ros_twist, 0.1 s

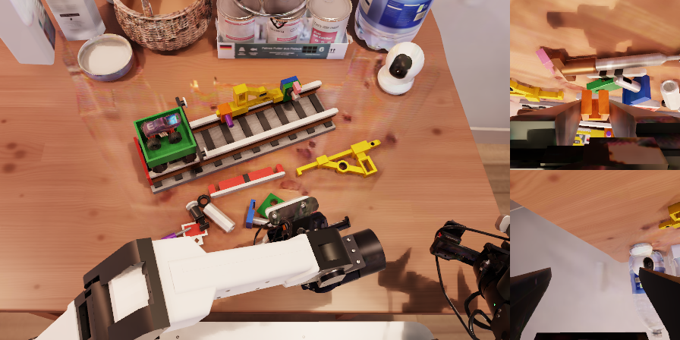R 211 -377 148, 74 -23 -63, 35 93 7, 86. L 251 -83 70, 65 15 -75, -35 93 -11, 26. Camera 3 -4 784, 45 -2 -90, 2 -100 3

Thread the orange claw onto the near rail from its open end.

right_twist: {linear: {x: 0.052, y: 0.142, z: -0.011}, angular: {x: 0.34, y: 0.17, z: 0.55}}
right_gripper: {position: 0.083}
left_twist: {linear: {x: 0.049, y: 0.131, z: 0.018}, angular: {x: -0.60, y: -0.15, z: -0.30}}
left_gripper: {position: 0.013}
